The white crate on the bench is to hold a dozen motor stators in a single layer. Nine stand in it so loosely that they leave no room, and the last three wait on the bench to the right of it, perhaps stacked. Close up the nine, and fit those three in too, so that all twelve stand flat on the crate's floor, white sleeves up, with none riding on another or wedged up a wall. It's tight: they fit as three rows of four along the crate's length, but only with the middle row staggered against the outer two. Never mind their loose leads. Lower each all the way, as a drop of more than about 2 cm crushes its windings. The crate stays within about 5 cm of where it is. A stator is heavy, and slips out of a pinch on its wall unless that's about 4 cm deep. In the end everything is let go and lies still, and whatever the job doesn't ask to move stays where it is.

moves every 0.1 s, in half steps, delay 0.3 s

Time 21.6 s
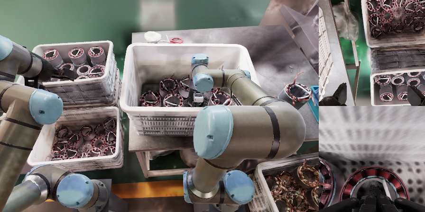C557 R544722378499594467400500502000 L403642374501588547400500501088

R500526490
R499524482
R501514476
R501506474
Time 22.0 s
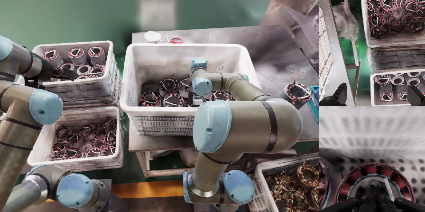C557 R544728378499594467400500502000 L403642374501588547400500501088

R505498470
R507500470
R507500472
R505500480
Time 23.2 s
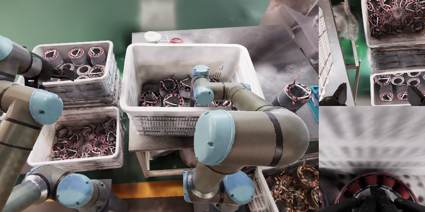C557 R545730368499594467400500502000 L403642374501588547400500501088

R502452508
R502444510
R500432506
R500424502
R500448500
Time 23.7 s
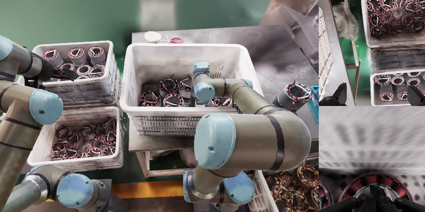C557 R545724369499594467400500502000 L403642374501588547400500501088

R500476500
hold
hold
R487500520
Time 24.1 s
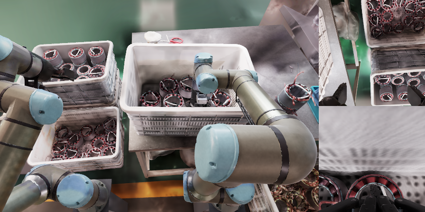C557 R545713370499594467400500502000 L403642374501588547400500501088

R453504568
R407514625
R368530651
R361544637
R392540592
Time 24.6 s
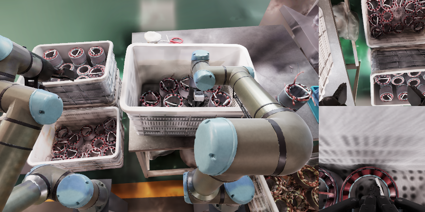C557 R540714377499594467400500502000 L403642374501588547400500501088

R446522540
R486506509
hold
hold
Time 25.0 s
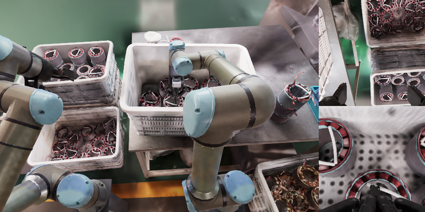C557 R519720399499594467400500502000 L403642374501588547400500501088

hold
R500512500
R500524500
R500534500
R500534500
R500532498
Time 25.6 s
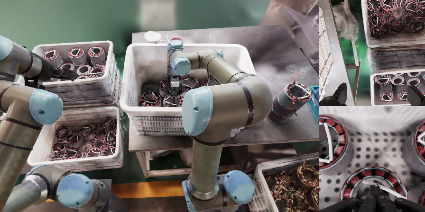C557 R518721400499594467400500502000 L403642374501588547400500501088

R500532496
R500526488
R501522480
R499510472
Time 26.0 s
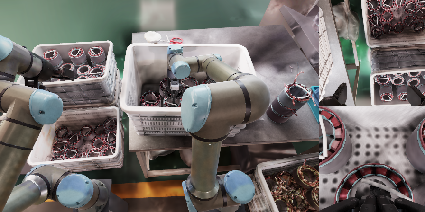C557 R518727399499594467400500502000 L403642374501588547400500501088

R497502470
R497498468
R497500466
R497500466
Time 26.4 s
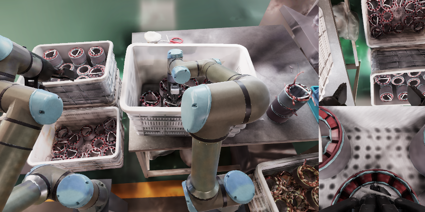C557 R518730396499594467400500502000 L403642374501588547400500501088

R495500466
R497498466
R497498464
R497498466
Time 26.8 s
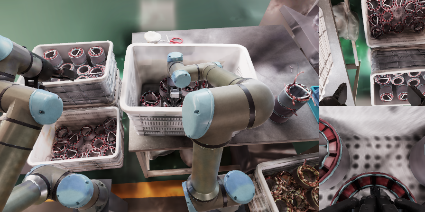C557 R518730390499594467400500502000 L403642374501588547400500501088

R495500466
R495500466
R497500464
R497500464
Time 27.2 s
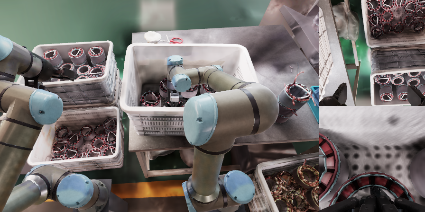C557 R517730385499594467400500502000 L403642374501588547400500501088

R497500466
R497500466
R497500466
R497500464
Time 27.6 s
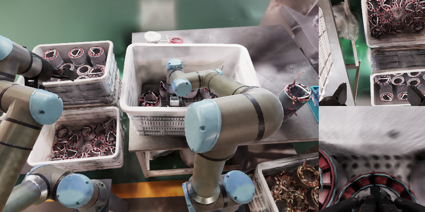C557 R517730379499594467400500502000 L403642374501588547400500501088

R497498466
R499498470
R499500478
R499500484
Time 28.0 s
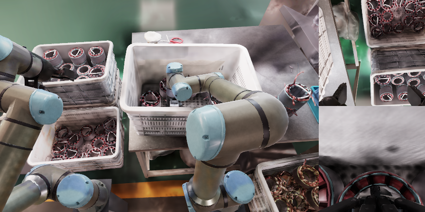C557 R516730373499594467400500502000 L403642374501588547400500501088

R499500486
R498500488
R500500490
R500498492
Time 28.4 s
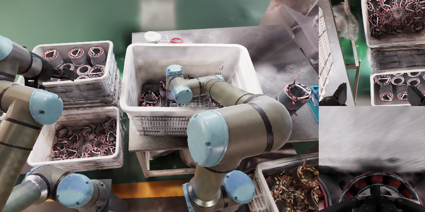C557 R516730370499594467400500502000 L403642374501588547400500501088

R500496494
R502484498
R502470502
R502454504
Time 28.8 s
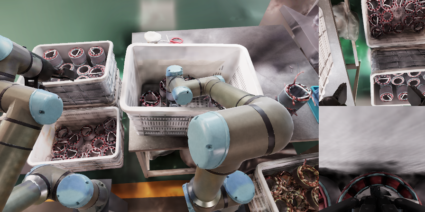C557 R516730369499595468400499502000 L403642374501588547400500501088

R500444508
R500430506
R500422504
R502448500
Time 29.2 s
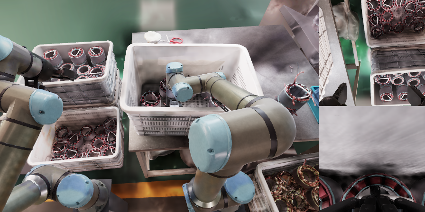C557 R516724369499594467400500502000 L403642374501588547400500501088

R502478502
hold
hold
hold
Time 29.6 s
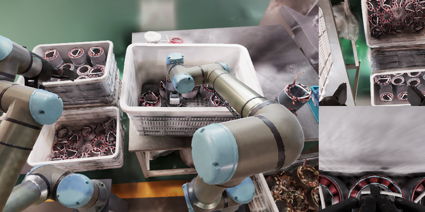C557 R516713370499594467400500502000 L403642374501588547400500501088

R493502514504500502500
R472510547512500504500
R442522592524502509500
R415528629534502513500
R398528646541504518500
R390524644541502520500
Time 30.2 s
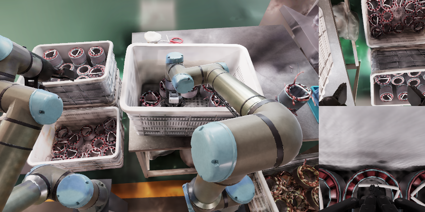C557 R513714375497596471400498502000 L403642374501588547400500501088

R393518628537502519500
R410512601529502515500
R440506564520502511500
R473504527508500504500
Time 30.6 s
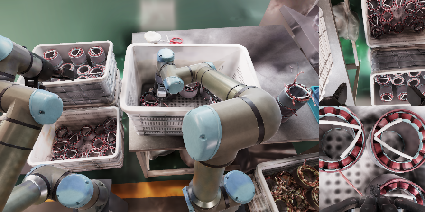C557 R495719401486599496401486502000 L403642374501588547400500501088

R492502506
hold
hold
hold
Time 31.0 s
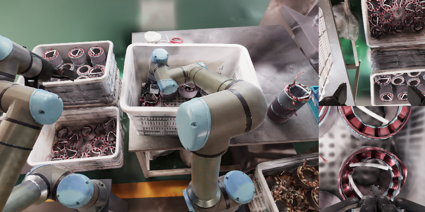C557 R485720412480598508402480500000 L403642374501588547400500501088

hold
R498510500
R496522500
R496530500
R498532500
R500530500
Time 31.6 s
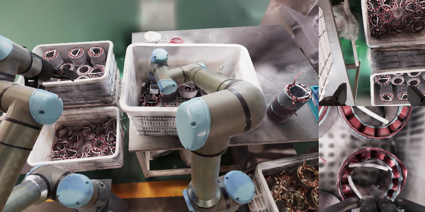C557 R485721412481598507402480500000 L403642374501588547400500501088

R502532500
R502528506
R501524514
R503512524
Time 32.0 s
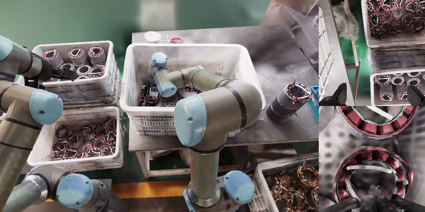C557 R484727412480598507402480500000 L403642374501588547400500501088

R503504530
R501500532
R499500532
R499500534
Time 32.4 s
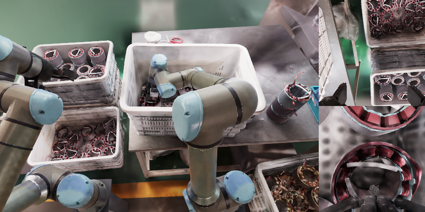C557 R485730415481598507402481500000 L403642374501588547400500501088

R501500532
R499500532
R501498532
R499498534
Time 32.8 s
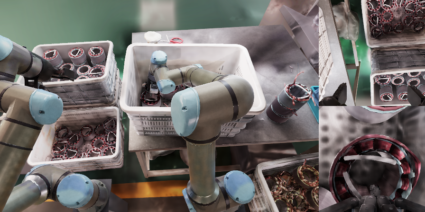C557 R484730420481598507402480500000 L403642374501588547400500501088

R501498532
R499500534
R501500532
R501500534
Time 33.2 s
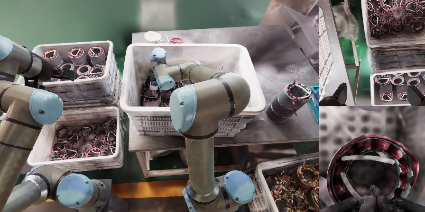C557 R484730426481598507402480500000 L403642374501588547400500501088

R501498532
R499498534
R501500532
R501500534
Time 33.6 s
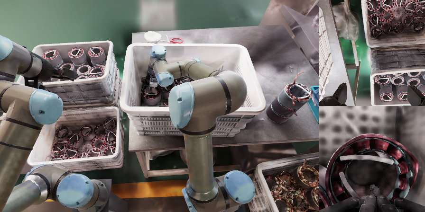C557 R483730431481598507402480500000 L403642374501588547400500501088

R501500532
R501498528
R501500522
R501500516
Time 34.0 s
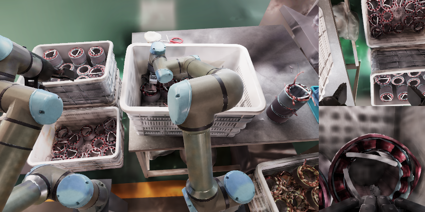C557 R483730437480598507402480500000 L403642374501588547400500501088

R501500514
R502498510
R502498510
R502498504
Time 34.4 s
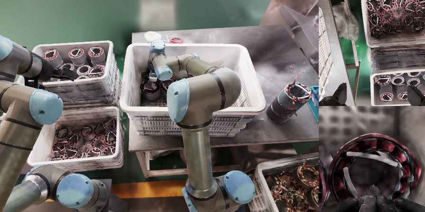C557 R483730440481598507402480500000 L403642374501588547400500501088

R502496502
R502482496
R502468492
R502450490
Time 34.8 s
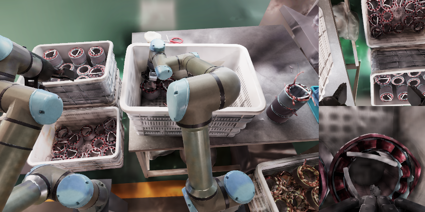C557 R482730441481598507402480500000 L403642374501588547400500501088

R500442492
R500428496
R500420498500500496500
R508402496498500494500
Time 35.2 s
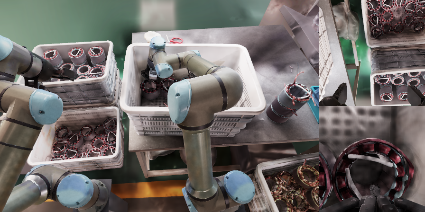C557 R483725440481598507402480500000 L403642374501588547400500501088

R514388493498500492500
R537382481498500494540
R553386474498500494540
R567392467498500494540
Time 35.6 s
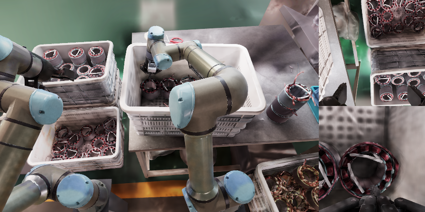C557 R483710439483598506401483500000 L403642374501588547400500501088

R571396465498500494530
R575398463500500494518
R577398463500500494506
R576398461498500494500
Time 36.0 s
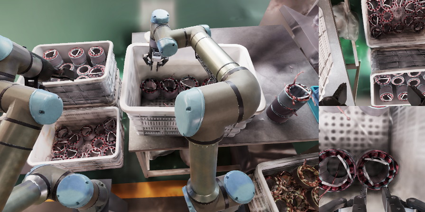C557 R493690434487599504401487501032 L403642374501588547400500501088

R576398461498500494500
R576400461498500494500
R578400461498500494500
R578400461498500494500
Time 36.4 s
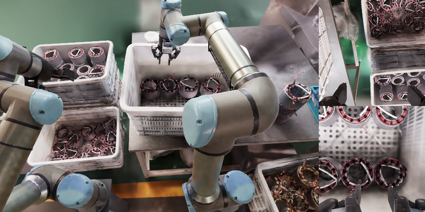C557 R506672427491600503400491501044 L403642374501588547400500501088

R576398461498500494500
R576400461498500494500
R576400461498500494500
R561420468498500494500
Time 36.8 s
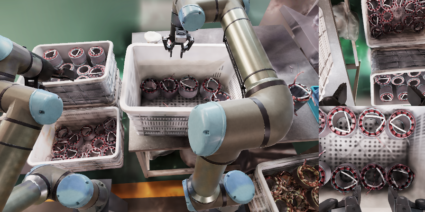C557 R520654420495600501400495501044 L403642374501588547400500501088

R547438476500500494500
R523470487
R512486494
hold
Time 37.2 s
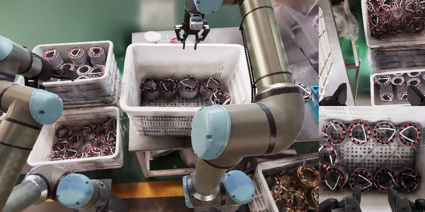C557 R533637413499600500400499501044 L403642374501588547400500501088

hold
R514498505
R547498520
R599496540
R654496554500500502500
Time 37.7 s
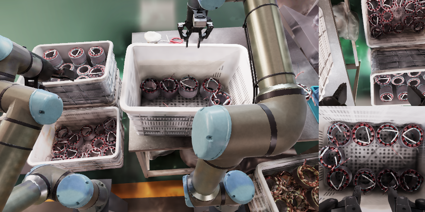C557 R535635412500600500400500501044 L403642374501588547400500501088

R704496558502500502500
R742498549504498502500
R773498532
R792498507504498502500
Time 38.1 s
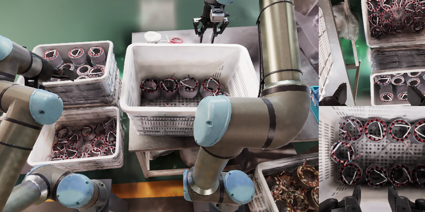C557 R555634419499600501400499501044 L403642374501588547400500501088

R799498479504500502500
R792500451506500500500
R775500430
R743500417504498498500
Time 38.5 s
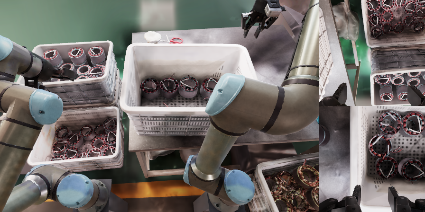C557 R605633424498600503400498499044 L403642374501588547400500501088

R701500414
R649500424504498498500
R590500451
R539500479
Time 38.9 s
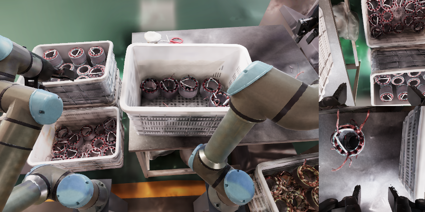C557 R654633411499600506400499499044 L403642374501588547400500501088

R510500496
hold
hold
hold
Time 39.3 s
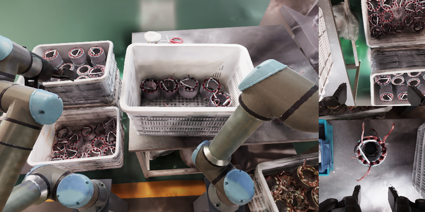C557 R670633403500600507400500498044 L403642374501588547400500501088

hold
R500508498
R500530496498496500500
R500560490496492498500
R499590484496488498500
R491614478496486498500
R483630469496484500500
